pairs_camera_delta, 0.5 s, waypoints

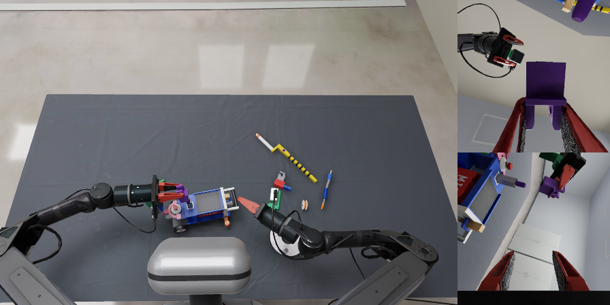R 43 156 960, -79 -44 43, -29 -36 -89, 50. L -154 118 970, 99 -7 12, -13 -66 74, 28. Camera 1208, 2 -45 -89

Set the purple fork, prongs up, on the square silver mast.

R: position x=+31 y=-3 z=-2 rotation rx=-6.0 ry=+0.6 rz=+3.1 grip=+1 | L: position x=+5 y=+2 z=+3 rotation rx=+6.2 ry=-4.0 rz=+1.5 grip=-28
